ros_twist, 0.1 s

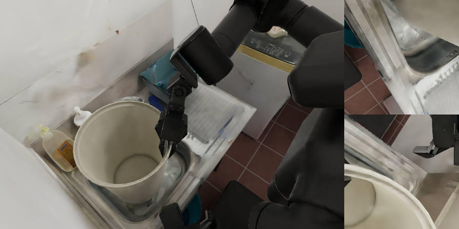R 323 174 377, -13 44 -89, 85 51 13, 6. L 170 250 234, 35 -57 -75, -54 -77 33, 107. Camera 142 368 933, 37 -45 -81, -78 -63 -1

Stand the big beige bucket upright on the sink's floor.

right_twist: {linear: {x: 0.001, y: -0.005, z: -0.045}, angular: {x: 0.00, y: 0.02, z: 0.02}}
right_gripper: {position: 0.000}
left_twist: {linear: {x: 0.000, y: 0.000, z: 0.000}, angular: {x: 0.00, y: 0.00, z: 0.00}}
left_gripper: {position: 0.106}
